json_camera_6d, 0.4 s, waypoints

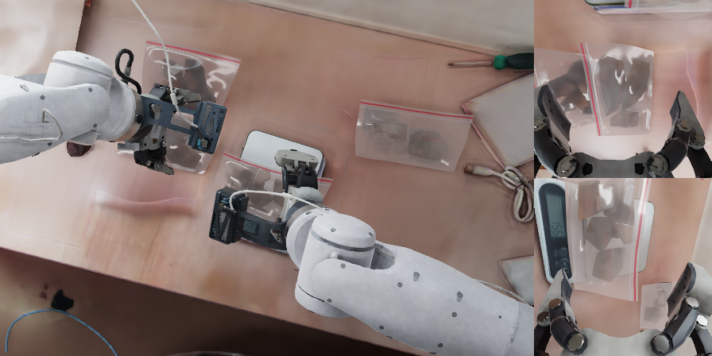R 25 18 995, -23 -33 92, 19 -94 -29, 114. L -131 -66 1041, 43 13 89, -25 97 -2, 116. Camera 1043, 0 -31 -95
{"right": {"position": [0.025, 0.018, 0.995], "rotation": [-0.955, -0.105, -0.277, 0.187, -0.939, -0.289], "gripper": 0.114}, "left": {"position": [-0.131, -0.066, 1.041], "rotation": [0.867, 0.214, -0.449, -0.249, 0.968, -0.019], "gripper": 0.116}}

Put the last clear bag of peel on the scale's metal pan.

{"right": {"position": [0.108, -0.001, 0.994], "rotation": [-0.940, -0.109, -0.324, 0.164, -0.976, -0.147], "gripper": 0.114}, "left": {"position": [-0.074, -0.039, 0.982], "rotation": [0.828, 0.236, -0.509, -0.277, 0.961, -0.005], "gripper": 0.118}}
